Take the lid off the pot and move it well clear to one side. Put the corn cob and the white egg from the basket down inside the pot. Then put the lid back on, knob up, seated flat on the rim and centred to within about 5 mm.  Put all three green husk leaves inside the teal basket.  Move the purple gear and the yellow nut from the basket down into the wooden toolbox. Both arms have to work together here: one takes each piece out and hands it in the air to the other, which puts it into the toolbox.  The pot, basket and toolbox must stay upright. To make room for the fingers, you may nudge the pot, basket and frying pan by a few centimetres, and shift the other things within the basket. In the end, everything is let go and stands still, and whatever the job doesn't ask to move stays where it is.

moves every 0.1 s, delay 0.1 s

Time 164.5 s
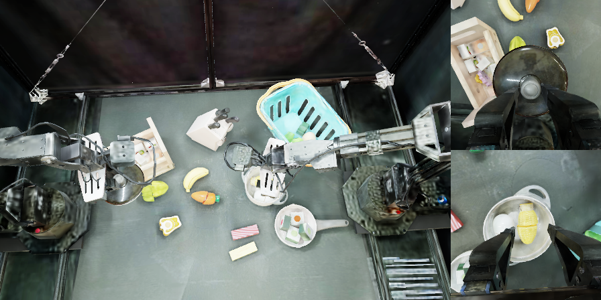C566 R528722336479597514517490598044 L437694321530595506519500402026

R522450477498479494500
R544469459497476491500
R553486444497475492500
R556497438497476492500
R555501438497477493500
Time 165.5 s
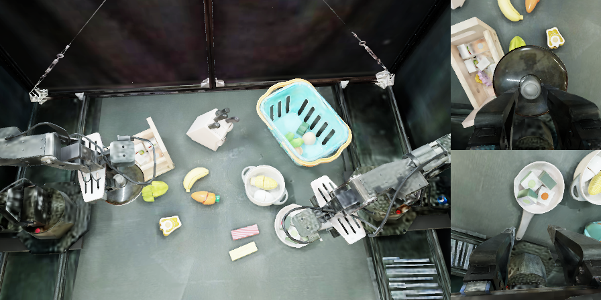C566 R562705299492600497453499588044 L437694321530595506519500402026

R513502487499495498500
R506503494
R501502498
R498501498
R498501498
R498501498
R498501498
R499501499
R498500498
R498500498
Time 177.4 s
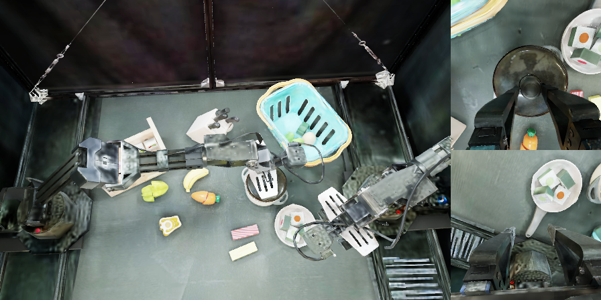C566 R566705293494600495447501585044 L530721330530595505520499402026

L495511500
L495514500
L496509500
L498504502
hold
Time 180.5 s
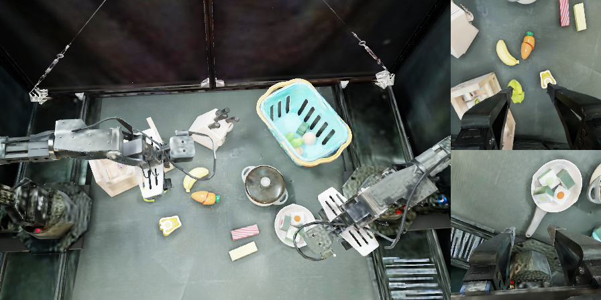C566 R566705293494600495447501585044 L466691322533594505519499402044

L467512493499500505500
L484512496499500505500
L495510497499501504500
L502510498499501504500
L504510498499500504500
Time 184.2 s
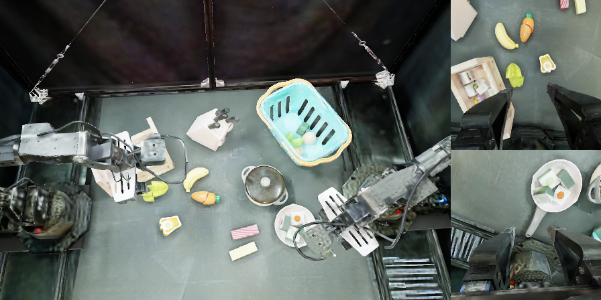C566 R566705293494600495447501585044 L455690320534594505519499402044

L504511499500500504500
L504511499500500504500
L503511498499501504500
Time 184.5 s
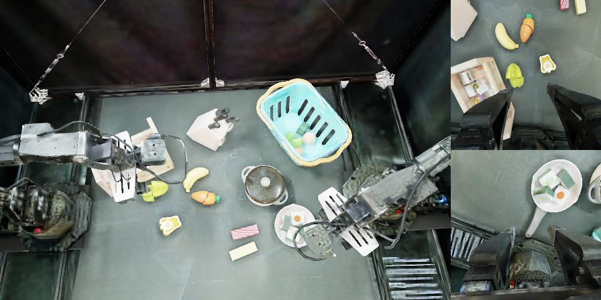C566 R566705293494600495447501585044 L455690320534594505519499402044

done
